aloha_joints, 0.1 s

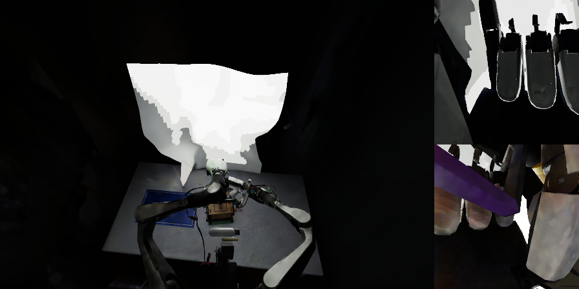R joints -33 -75 89 -38 50 44, 428 -14 211, -52 78 34, -83 -55 1, 23, tips 43 97 69, 47 47 75, 26 76 6, 41 75 -7, 54 72 -21. L joints -27 -90 55 55 89 3, 434 -5 365, 11 -52 -84, 99 7 9, 39, tips 45 -103 69, 44 -39 72, 25 -71 7, 30 -78 -18, 50 -69 -22. Camera -42 23 1209, 64 -3 -77, -3 -100 1
[-0.467, -1.578, 0.958, 0.961, 1.557, 0.059, 0.41, 0.045, -0.103, 0.069, 0.044, -0.039, 0.072, 0.025, -0.071, 0.007, 0.030, -0.078, -0.018, 0.050, -0.069, -0.022, -0.578, -1.303, 1.545, -0.655, 0.868, 0.774, 0.24, 0.043, 0.097, 0.069, 0.047, 0.047, 0.075, 0.026, 0.076, 0.006, 0.041, 0.075, -0.007, 0.054, 0.072, -0.021]

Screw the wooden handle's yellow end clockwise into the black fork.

[-0.441, -1.614, 0.992, 0.929, 1.653, 0.029, 0.47, 0.045, -0.103, 0.069, 0.044, -0.039, 0.071, 0.025, -0.071, 0.007, 0.030, -0.078, -0.018, 0.050, -0.069, -0.022, -0.578, -1.303, 1.545, -0.655, 0.868, 0.774, 0.00, 0.043, 0.097, 0.069, 0.047, 0.047, 0.075, 0.026, 0.076, 0.006, 0.041, 0.075, -0.007, 0.054, 0.072, -0.021]
